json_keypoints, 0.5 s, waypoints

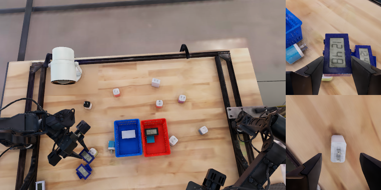R -258 -234 93, 2 3 -100, 86 -51 1, 47. L -72 206 93, -53 -54 -65, -72 70 1, 33. Camera -152 -25 942, 33 -2 -94, -8 -100 0
{"right": {"points": [-261.0, -236.9, 213.2, -287.1, -216.4, 93.1, -229.1, -250.7, 93.5]}, "left": {"points": [-8.5, 270.8, 171.3, -91.4, 224.7, 93.2, -53.6, 187.8, 92.6]}}

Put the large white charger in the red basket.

{"right": {"points": [-263.8, -240.5, 211.0, -289.6, -223.6, 90.3, -233.4, -258.8, 91.6]}, "left": {"points": [0.5, 278.2, 170.0, -73.6, 223.3, 92.5, -59.8, 208.8, 92.2]}}
